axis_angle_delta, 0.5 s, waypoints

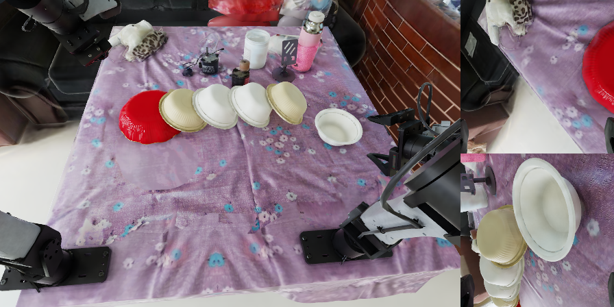R 223 -418 112, 75 32 -58, -54 -20 -81, 98. L 417 242 262, 67 4 -74, -59 -59 -56, 98. Camera -101 -13 561, 55 -8 -83, -8 -100 5

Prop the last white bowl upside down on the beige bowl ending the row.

right position: 0.5 -0.5 0.8; rotation: -0.11 -0.99 0.03 1.6
left position: -4.7 4.8 0.4; rotation: -0.65 0.23 0.72 18.4; gripper: 9.8
